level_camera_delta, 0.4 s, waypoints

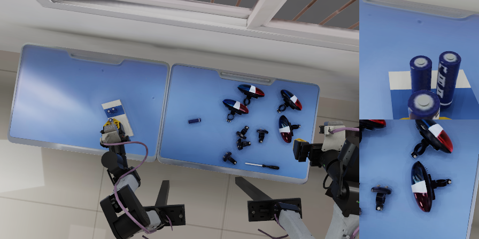R 411 912 -32, -1 87 48, 100 -1 4, 94. L -251 1161 32, -22 29 93, 97 -2 24, 13. Camera 1217, 0 100 4, 100 0 0

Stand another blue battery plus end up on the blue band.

R500500500500500500501 L497504515504500503487
